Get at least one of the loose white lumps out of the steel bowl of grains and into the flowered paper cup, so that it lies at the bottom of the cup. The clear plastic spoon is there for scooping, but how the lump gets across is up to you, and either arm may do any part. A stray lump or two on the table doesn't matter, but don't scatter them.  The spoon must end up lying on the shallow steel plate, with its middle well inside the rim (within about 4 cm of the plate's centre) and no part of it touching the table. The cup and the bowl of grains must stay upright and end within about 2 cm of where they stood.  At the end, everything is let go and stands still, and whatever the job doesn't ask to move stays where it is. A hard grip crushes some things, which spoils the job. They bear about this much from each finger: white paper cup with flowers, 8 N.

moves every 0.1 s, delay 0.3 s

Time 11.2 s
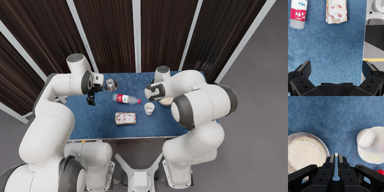C558 R521756400502600500407502463005e544617314 L421708375501600499504499400085e426623257

R483495482500494502495
R484497483500495503495
R485497485500495503495
R487497487500496503495
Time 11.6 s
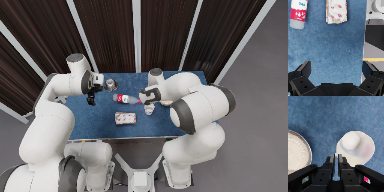C558 R513756396503600500411502455005e543617313 L421708375501600499504499400085e426623257

R489497488500496503495
R489497489500496503495
R489498489500496503495
R489499489500496503495
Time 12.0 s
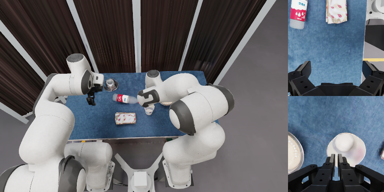C558 R509756394503600500412502452005e542617312 L421708375501600499504499400085e426623257

R491498490500497502495
R494498491500498502495
R496497492
R497497493
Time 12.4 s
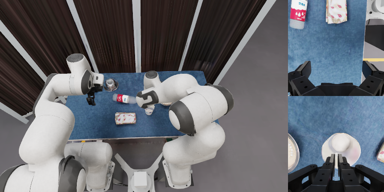C558 R507757392503600500413502450005e542617312 L421708375501600499504499400085e426623257

R498497493
R498497493
R498497493
R498497494
R497497494
R498497494
R499496495
R499496495
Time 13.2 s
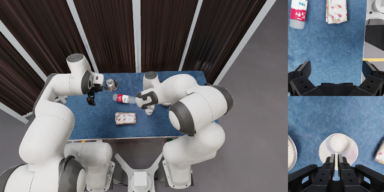C558 R506757392502600500414502449005e541617312 L421708375501600499504499400085e426623257

R499496495
R499496495
R499496495
R499496495
R500496496
R502496497
R503496499
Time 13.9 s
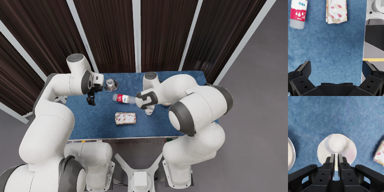C558 R506757391501600499414501449005e541617312 L421708375501600499504499400085e426623257

R503497500
R503498500
R503498500
R503498500
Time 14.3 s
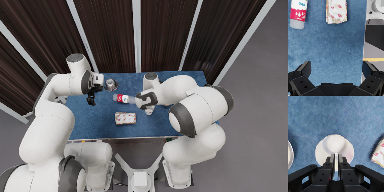C558 R505757390501600500414501449005e541617311 L421708375501600499504499400085e426623257

R502498500
R502498500
R502498500
R502498500
R502498500
R502498500
R502498500
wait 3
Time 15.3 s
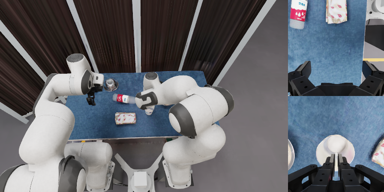C558 R506756390501600500414501449005e541617310 L421708375501600499504499400085e426623257

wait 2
R500510500
R501519500
R500520500
R500524502
R499525503
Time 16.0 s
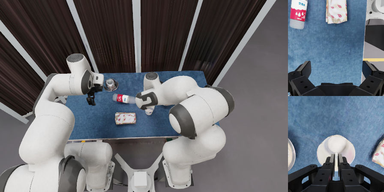C558 R506757390501600500414501449005e541617310 L421708375501600499504499400085e426623257

R499525505
R499524505
R499522505
R499521505
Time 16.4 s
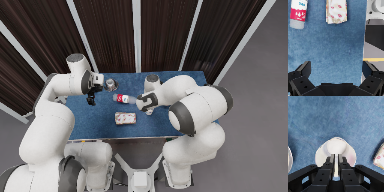C558 R507761389500600500414500449005e541617313 L421708375501600499504499400085e426623257

R499520505
R499519506
R500517506
R500514506500501499514
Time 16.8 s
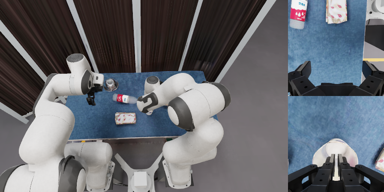C558 R507765389499600500415500448005e541618317 L421708375501600499504499400085e426623257

R500512506500501499506
R500510506500501499506
R501509506500501499495
R501509506
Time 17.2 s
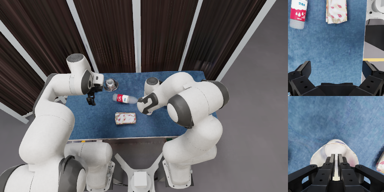C558 R506767389499600500415499448016e541619319 L421708375501600499504499400085e426623257

R501509506
R500509506
R500509505
R500509505
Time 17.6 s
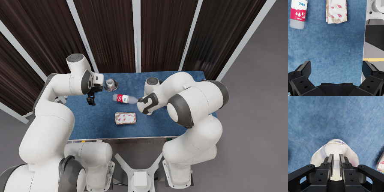C558 R507767389499600500414499448011e541619319 L421708375501600499504499400085e426623257

R500508505
R500507506
R500506506
R500506506
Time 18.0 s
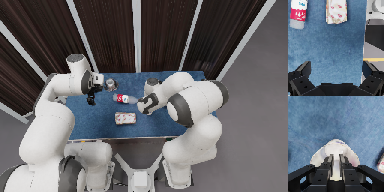C558 R507767389499600500414499448011e541619320 L421708375501600499504499400085e426623257

R500506506
R500506506
R500506506
R499505505
R498504504
R497502502
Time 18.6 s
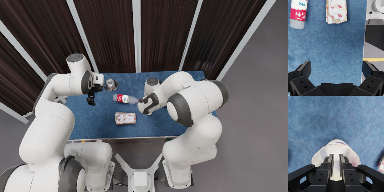C558 R507768389500600500414500449011e541619321 L421708375501600499504499400085e426623257

R498501501
hold
hold
hold
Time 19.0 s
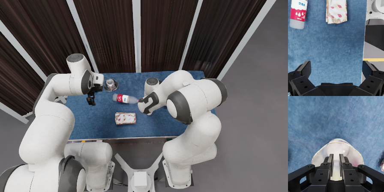C558 R507769390500600500414500449011e541620323 L421708375501600499504499400085e426623257

hold
hold
hold
hold
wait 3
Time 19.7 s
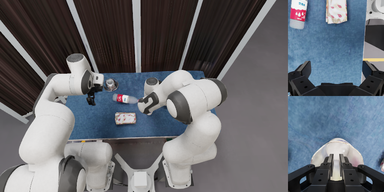C558 R507769390500600500414500449011e541620323 L421708375501600499504499400085e426623257

hold
R500477500
R500454500
R514450501500493500512
R528452501500486500512
R532465497500485500511
